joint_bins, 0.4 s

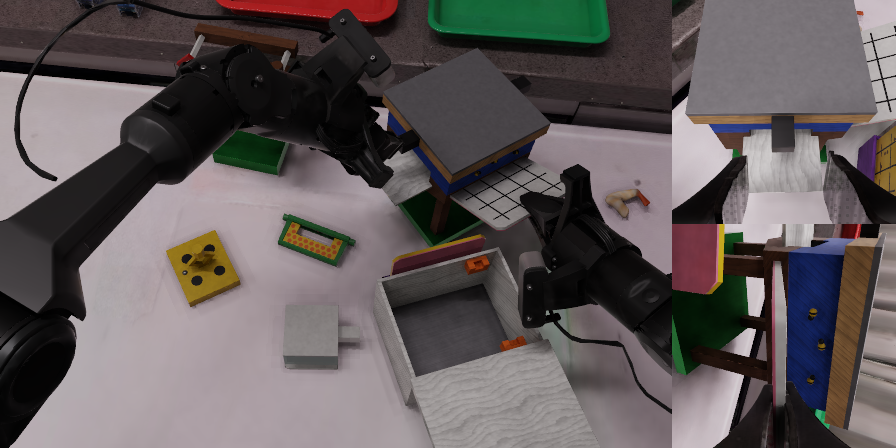R joints 9 96 -39 -39 -32 -66, 410 -152 146, 79 46 -41, 33 25 91, 5. L joints -24 109 -92 -36 40 49, 439 18 207, 43 -56 -71, -80 -60 0, 41. Camera 2 15 752, 51 6 -86, 11 -99 0

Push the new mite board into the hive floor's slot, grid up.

139 149 111 151 126 111 0 128 128 128 128 128 128 102
